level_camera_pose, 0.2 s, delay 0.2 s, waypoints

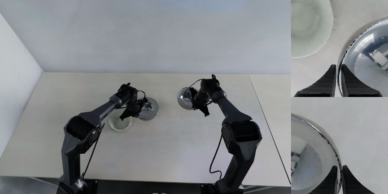R 257 811 479, -4 100 9, 38 10 -92, 6. L -60 820 442, 9 99 4, 78 -10 61, 6. Camera 936, -1 83 56, 100 1 0
R564703370496600509538510408006 L485705360509599504578490561006

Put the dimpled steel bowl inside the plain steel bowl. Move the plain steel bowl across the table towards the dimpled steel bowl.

R564703370496600509537509408000 L499705354512599506582487556000
